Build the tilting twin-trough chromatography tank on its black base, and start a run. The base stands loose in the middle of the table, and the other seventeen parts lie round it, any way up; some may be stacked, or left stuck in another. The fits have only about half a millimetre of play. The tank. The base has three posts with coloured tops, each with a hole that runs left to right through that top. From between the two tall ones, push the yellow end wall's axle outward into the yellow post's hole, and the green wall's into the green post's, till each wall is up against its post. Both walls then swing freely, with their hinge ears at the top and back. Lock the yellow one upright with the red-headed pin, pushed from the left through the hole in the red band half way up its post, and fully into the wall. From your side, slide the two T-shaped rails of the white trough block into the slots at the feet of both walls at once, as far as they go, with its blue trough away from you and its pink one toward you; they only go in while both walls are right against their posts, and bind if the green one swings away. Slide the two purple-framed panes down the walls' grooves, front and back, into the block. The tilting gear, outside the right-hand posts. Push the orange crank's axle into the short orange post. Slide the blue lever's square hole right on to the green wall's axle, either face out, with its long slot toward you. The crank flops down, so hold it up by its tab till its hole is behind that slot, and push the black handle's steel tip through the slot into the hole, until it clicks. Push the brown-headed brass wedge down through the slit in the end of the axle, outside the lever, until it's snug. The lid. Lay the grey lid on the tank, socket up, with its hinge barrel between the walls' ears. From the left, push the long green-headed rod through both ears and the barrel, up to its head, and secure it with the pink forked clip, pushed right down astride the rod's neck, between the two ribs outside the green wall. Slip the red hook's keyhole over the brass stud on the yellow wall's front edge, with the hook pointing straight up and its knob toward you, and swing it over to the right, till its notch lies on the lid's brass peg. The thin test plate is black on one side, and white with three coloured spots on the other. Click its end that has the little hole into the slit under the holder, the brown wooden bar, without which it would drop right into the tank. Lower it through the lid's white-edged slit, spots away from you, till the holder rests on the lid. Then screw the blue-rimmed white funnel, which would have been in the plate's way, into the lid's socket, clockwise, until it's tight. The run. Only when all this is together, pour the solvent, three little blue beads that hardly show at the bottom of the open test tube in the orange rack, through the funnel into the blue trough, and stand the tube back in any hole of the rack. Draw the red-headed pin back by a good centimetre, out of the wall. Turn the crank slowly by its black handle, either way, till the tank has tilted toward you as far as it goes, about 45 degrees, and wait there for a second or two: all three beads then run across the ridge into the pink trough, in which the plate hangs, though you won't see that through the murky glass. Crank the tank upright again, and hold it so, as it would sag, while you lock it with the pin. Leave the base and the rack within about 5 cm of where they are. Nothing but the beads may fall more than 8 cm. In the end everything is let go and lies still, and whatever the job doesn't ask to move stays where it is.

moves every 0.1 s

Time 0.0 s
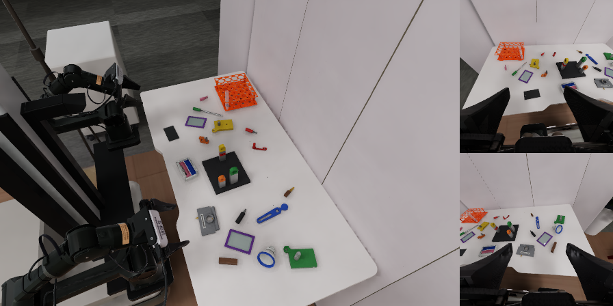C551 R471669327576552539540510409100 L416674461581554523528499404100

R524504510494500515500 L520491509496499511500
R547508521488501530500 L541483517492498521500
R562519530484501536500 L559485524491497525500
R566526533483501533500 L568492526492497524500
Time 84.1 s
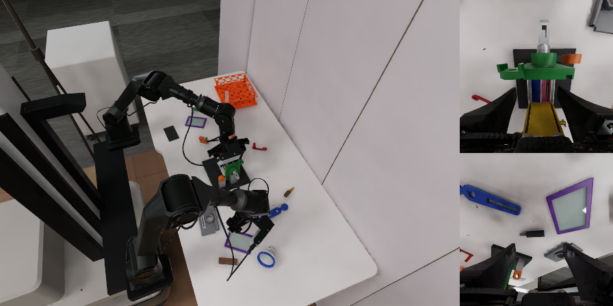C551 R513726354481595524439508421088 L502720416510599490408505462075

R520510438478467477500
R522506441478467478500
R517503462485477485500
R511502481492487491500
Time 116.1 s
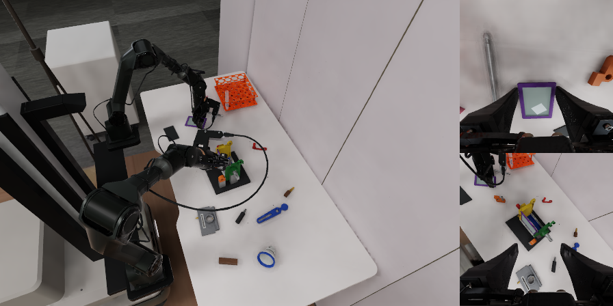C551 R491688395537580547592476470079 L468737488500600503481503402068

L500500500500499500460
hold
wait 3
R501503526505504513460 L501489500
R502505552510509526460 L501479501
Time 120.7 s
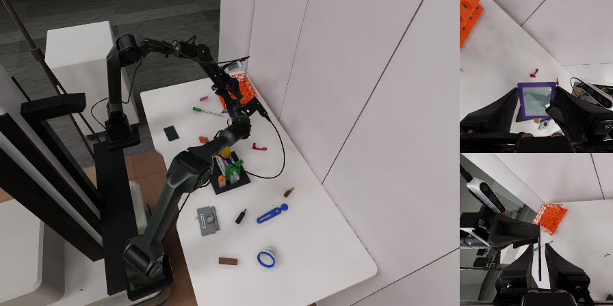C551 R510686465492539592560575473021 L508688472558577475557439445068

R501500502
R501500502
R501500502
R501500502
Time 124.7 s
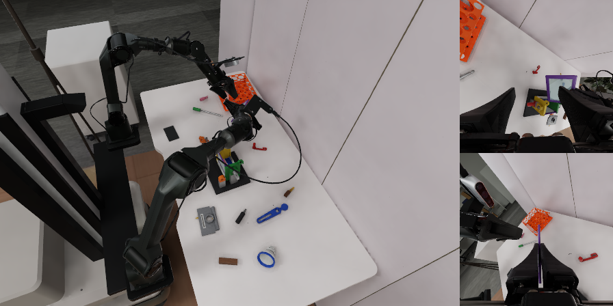C551 R518677449506548588583546469004 L502682468557580480548449429079

R516462440483485454497 L484487461540531492500
R511486439477481461497 L485494464540532492500
R507508437472478468497 L486498466539533492500
R493539446472473482497 L487501466538534492500
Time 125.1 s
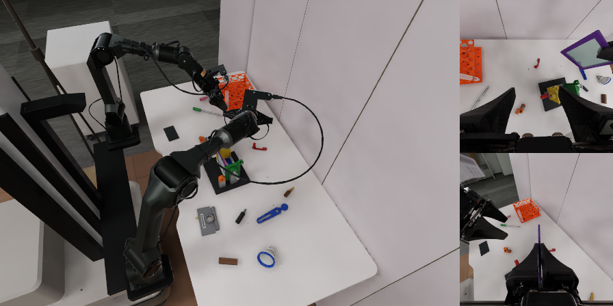C551 R520670432510562577599502486004 L496681455557582494513484402079

R483558454474469494497 L488502465537535492500
R464553468481462498497 L489505463535536492500
R451544478486457499497 L489508461534538492500
R463532486492468498497 L488512458533539492500
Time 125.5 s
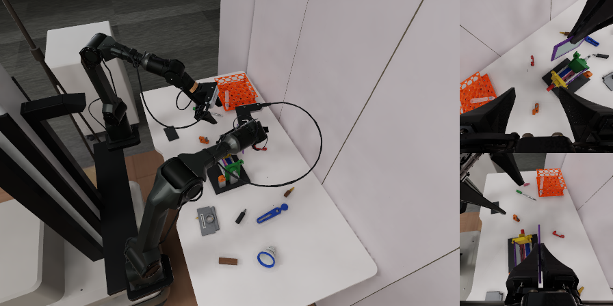C551 R510684423486577563597496526004 L490684443561579501472522407079

R477525492496481500497 L487515456532541492500
R490516497499492501497 L484523455530541494500
R495511498499497502497 L482530454529542496500
R496507498 L488521467519529498500
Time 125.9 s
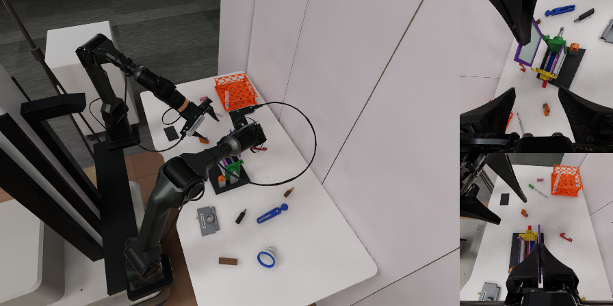C551 R506688422480577560593495537004 L484691432564577499440549436079

R497506498 L496511481509516498500
R497506498 L501504491502506499500
R497506497 L502503494
R498505498 L502503495
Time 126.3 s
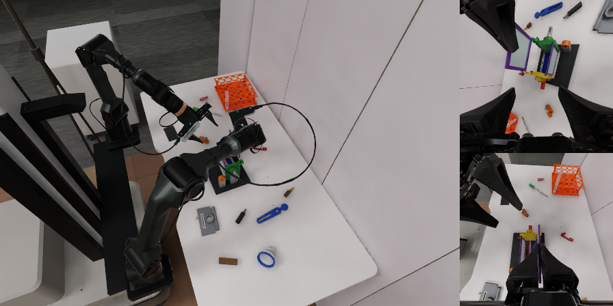C551 R506689422479578560593496537004 L483693428565576497434554449079

R499503499 L502503495
L502503496
L501502497
L501501498
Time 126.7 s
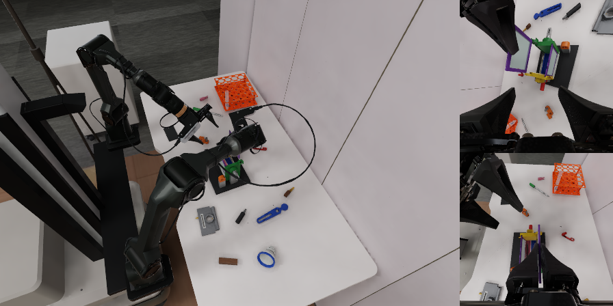C551 R506689422479578559593497537004 L483693428565576496433554449079

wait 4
R499500499
R498499500
R499501500
R501502500
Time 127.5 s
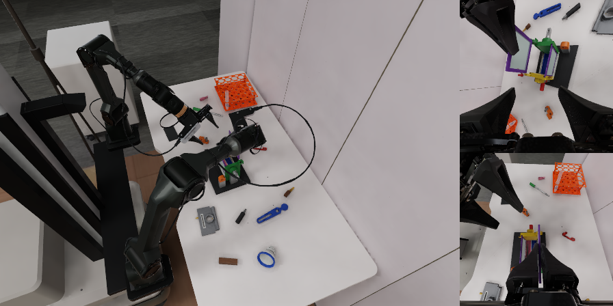C551 R505690421479578559593497537004 L483694427565576496433554449079

R501501500
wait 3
R499502500
R499503501499499499497
R500505500
R502506500500500499497
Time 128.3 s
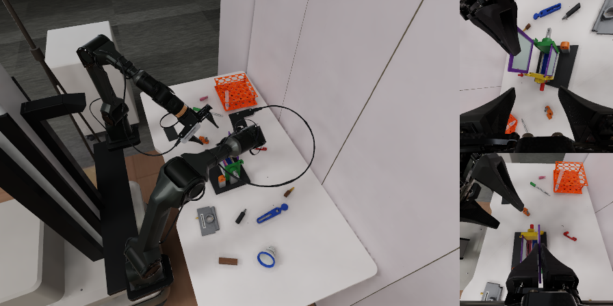C551 R505691421478578559593499537004 L483694427565576496433554449079

R502507500
R503509501
R503508501
R504506501
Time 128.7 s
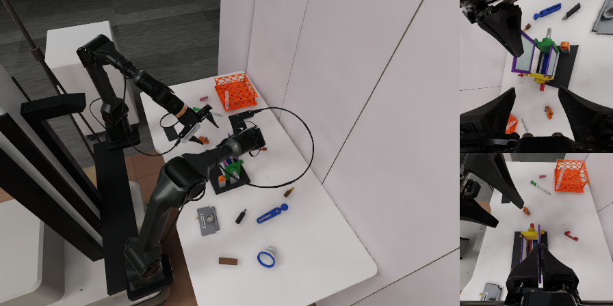C551 R505693421477578559593499537004 L483694427565576496433554449079

R503503501
R503501501
R503500501
R503500501
R502500501
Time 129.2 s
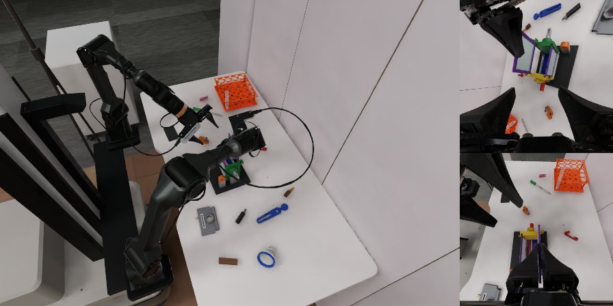C551 R505693421478578559593498537004 L483694427565576496433554449079

hold
hold
R500503500
R499505500
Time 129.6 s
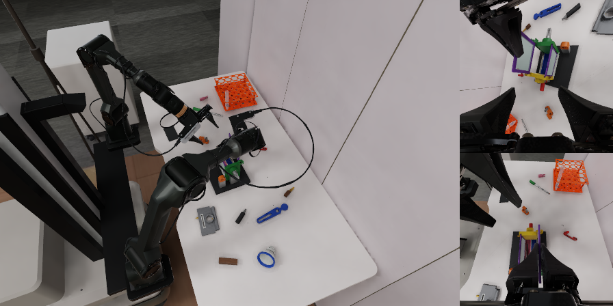C551 R506693422479578559593497537004 L483694427565576496433554449079

R499507500
R500507499
R498507499
R495507499
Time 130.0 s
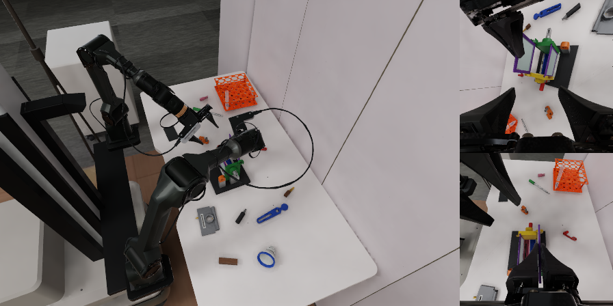C551 R506695422479578559593496537004 L483694427565576496433554449079

R496509498
R499510498
R500507499
R499505499
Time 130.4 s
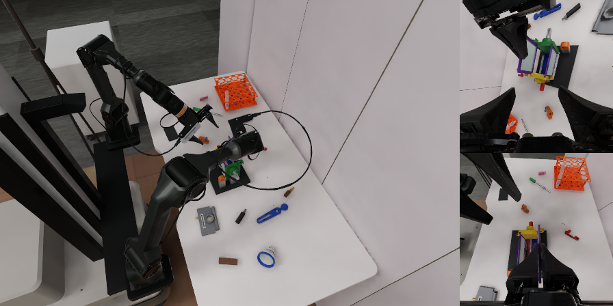C551 R505697421479578559593497537004 L483694427565576496433554449079

R499503499
R499502499
R499501499
R498501499
R498501500
hold
R499504500
R499506500
R499509500
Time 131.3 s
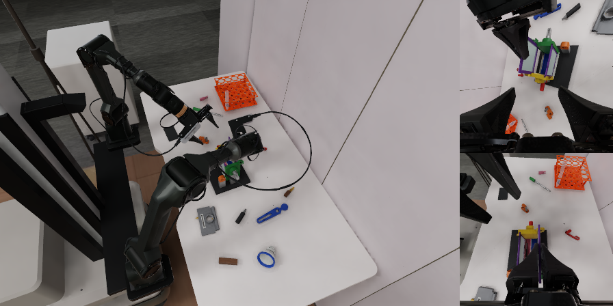C551 R505698421479578559593497537004 L483694427565576496433554449079

R499510501
R499511500
R500511500
R500510500
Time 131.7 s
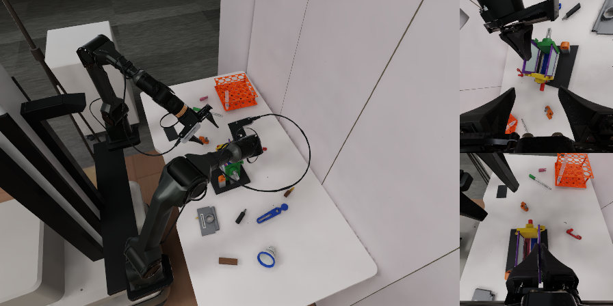C551 R505701421479578559593497537004 L483694427565576496433554449079

R500510500
R500509500
R500509500
R500509500
